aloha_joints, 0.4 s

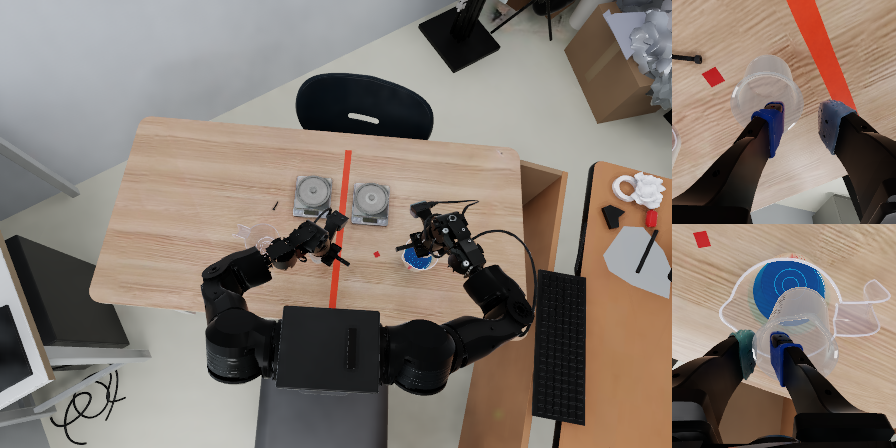R joints 48 58 -60 88 71 -6 -75, 266 -218 134, -2 9 -100, 33 -94 -9, 6. L joints -42 -21 67 85 -50 25 75, 253 26 78, 2 -12 -99, -51 -85 9, 23. Camera -7 -4 1182, 30 0 -96, 5 -100 1
[-0.727, -0.360, 1.171, 1.481, -0.865, 0.430, 1.304, 0.24, 0.836, 1.006, -1.052, 1.541, 1.244, -0.104, -1.314, 0.06]

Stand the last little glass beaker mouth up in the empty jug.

[-0.700, -0.349, 1.179, 1.417, -0.865, 0.391, 1.251, 0.23, 0.775, 0.923, -1.095, 1.403, 1.197, -0.051, -1.202, 0.00]
